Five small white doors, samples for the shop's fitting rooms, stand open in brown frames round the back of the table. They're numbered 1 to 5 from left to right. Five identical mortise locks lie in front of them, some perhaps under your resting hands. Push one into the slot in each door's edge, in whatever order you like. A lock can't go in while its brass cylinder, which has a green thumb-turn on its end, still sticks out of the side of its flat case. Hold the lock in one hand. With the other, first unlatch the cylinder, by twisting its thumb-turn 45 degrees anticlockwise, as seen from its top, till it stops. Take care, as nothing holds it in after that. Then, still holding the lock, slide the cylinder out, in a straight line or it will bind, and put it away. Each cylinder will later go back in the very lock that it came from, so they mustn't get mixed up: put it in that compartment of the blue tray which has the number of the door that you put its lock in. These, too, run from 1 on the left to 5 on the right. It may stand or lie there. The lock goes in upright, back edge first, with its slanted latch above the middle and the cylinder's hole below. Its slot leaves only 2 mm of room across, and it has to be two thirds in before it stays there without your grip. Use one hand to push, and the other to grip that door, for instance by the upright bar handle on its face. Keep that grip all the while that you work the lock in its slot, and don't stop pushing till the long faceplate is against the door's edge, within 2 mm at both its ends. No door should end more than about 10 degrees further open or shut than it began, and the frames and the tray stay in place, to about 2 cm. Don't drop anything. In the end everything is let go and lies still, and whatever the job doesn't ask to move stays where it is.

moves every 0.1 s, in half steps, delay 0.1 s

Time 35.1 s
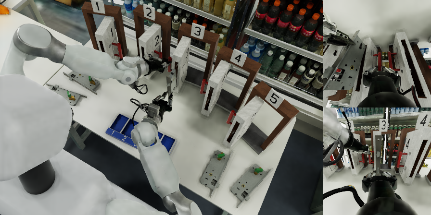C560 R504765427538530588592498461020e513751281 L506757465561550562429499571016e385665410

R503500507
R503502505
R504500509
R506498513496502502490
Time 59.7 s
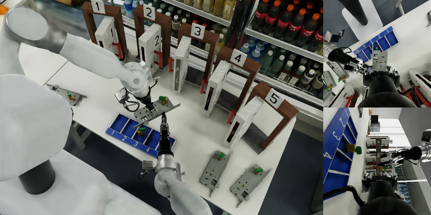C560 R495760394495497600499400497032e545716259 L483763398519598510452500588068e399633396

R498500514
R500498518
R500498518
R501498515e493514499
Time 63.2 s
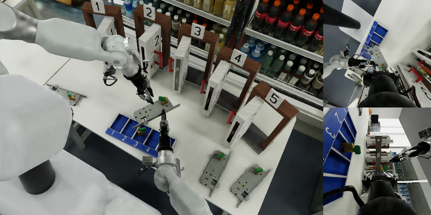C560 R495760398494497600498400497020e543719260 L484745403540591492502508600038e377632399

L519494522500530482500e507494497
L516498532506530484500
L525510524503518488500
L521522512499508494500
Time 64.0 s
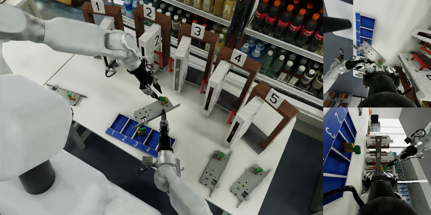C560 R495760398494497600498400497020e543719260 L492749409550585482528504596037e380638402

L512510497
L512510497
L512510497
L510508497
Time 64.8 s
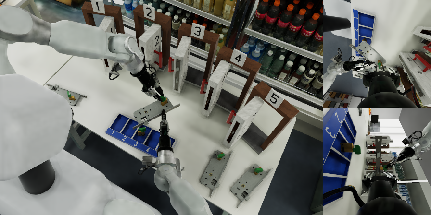C560 R495760398494497600498400497020e543719260 L495753409550584482528504596026e383640403

L504496498
hold
hold
L500498500500500500476
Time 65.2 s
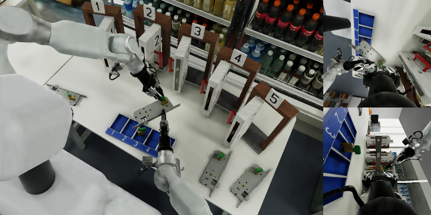C560 R495760398494497600498400497020e543719260 L495752409550584482528504596025e383640403

L500498500500500500476
L500498500500500500485
L500498500500500500492
L500500500502500499492
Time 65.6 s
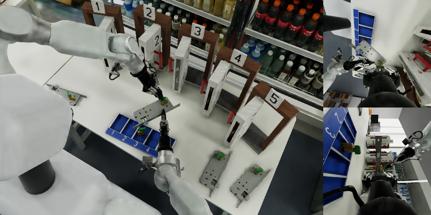C560 R495760398494497600498400497020e543719260 L495752409550584482528504596009e383640403

L500500500502500499492
hold
hold
hold
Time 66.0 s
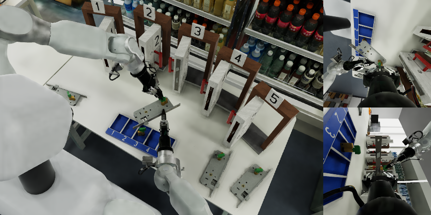C560 R495760398494497600498400497020e543719260 L495752409551584482528504596009e383639402

hold
L501500502501484502492
L501500502504470503492
L499500498504464503492
L499500498504464503492
L501500497504464505492
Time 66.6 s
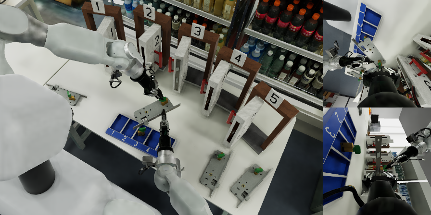C560 R495760398495497600498400497020e543719260 L495752408552585494506503600009e381638402

L502500499504464505492e519480489
L502500499503466505492e527476487
L503498501503466505492
L503498501504464505492
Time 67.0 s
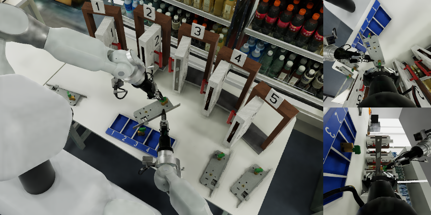C560 R495760398494497600498400497020e543719260 L495753408548587509479501598009e384636401

L503498501504464503492
L503498501503466501492
L503496501502464499492
L503490501502480499492e506508504
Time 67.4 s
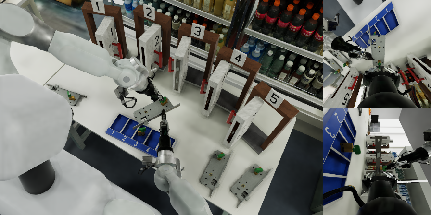C560 R495760398494497600498400497020e543719260 L495753408542588522453500588009e389634399

L503484501e492508506
L501484502
L501488502
L502486504
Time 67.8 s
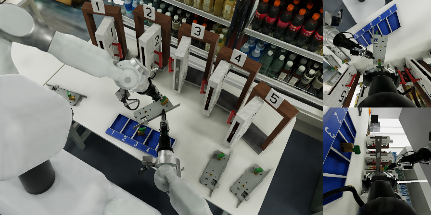C560 R495760398494497600498400497020e543719260 L495751407541588525449500586009e389635399

L502484504500502500492
L502482504
L504486503
L503486501e489506505
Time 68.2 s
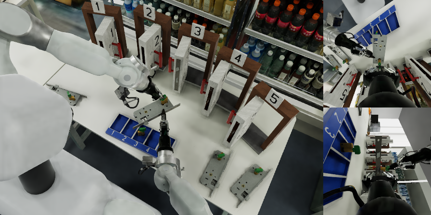C560 R495760398494497600498400497020e543719260 L495748407541588524450500586009e388634399

L501484502e487506506
L502484499
L500490500
L501492502
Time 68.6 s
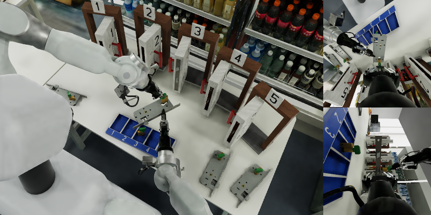C560 R495760398494497600498400497020e543719260 L496746407541588524450500586009e387634399

hold
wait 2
R520506499496508515490
R538512500493514528490
R530512492498516532490
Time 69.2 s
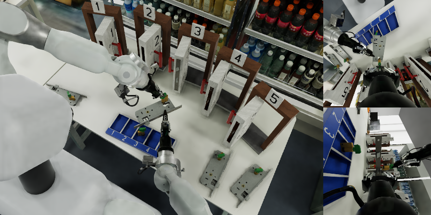C560 R498762398498500600506400500020e543720259 L496745407541588525450500586009e387634399

R522518485500516533490
R509520473499514534490
R509514464499514534490
R515498462501514535490e484510457
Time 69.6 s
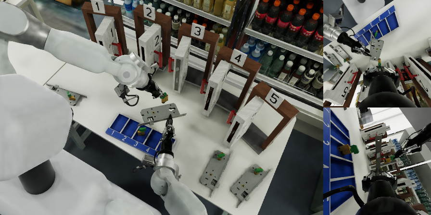C560 R502766394510503599529404500020e540723256 L496745407541588525450500586009e387634399

R519494462503516534490e485504456
R527486465503516534490
R527484469503514534490
R534478475505514533490 L492510475
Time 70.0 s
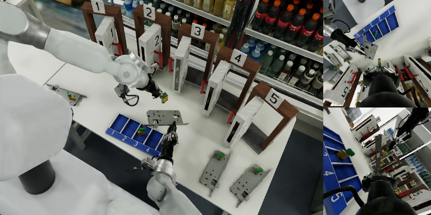C560 R507767387520507598552415495020e538723248 L496745407541588525450500586009e387634399

R534480479505514533490 L486520451
R536480483507514532490 L480532430e498516510
R534480488507514532490 L476536427497502499492e499522512
R523484493504510518490 L483528446
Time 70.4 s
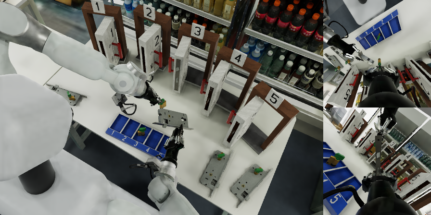C560 R514765383528511595571430487020e538721244 L493748399542587526449499586009e387635400

R521484499506510517490 L479530452
R528488498506512526490 L478534449
R522484500505508520490 L478534449
R523484502505510520490 L478538450497504504492
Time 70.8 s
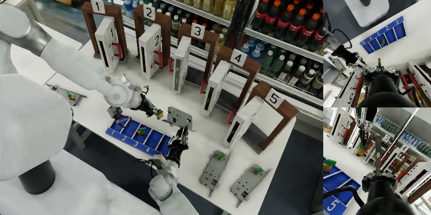C560 R519763382534514593579443480020e538720242 L490753390543587525449501586009e387637401

R527488505506514526490e489510492 L476546450
R521486507507510519490e490510494 L478542455e513532514
R518486509507510519490 L481552465500504504492e515544517
R522494509506512526490 L489562472
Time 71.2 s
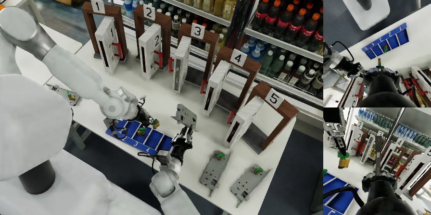C560 R524763382539517590585456472020e537721241 L486760383542587524450500586009e390641402

R519488511507510519490 L487556473
R519488513507512519490 L486556480
R522494514506514526490 L493556486
R519490513506510517490 L491548486e511546513
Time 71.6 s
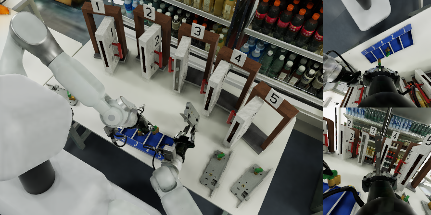C560 R528763384544522587588471463020e536724242 L485770380542587524450500587009e394648404

R518490514506510517490 L494540492e503546512
R517496516506512522490 L497536495
R519490517506512517490 L497536495
R518492518504510513490 L497530493
